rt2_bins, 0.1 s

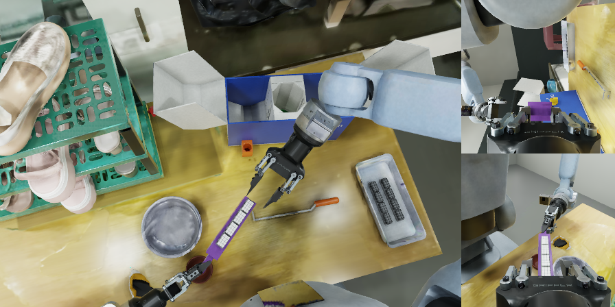R 295 -24 306, -46 67 -59, 75 65 15, 44. L 193 123 201, 35 -94 0, 13 4 -99, 30. Camera 170 71 1178, 26 -7 -96, -26 -97 0

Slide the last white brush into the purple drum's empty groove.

0 130 125 131 117 131 126 148 132 128 131 137 140 131 255
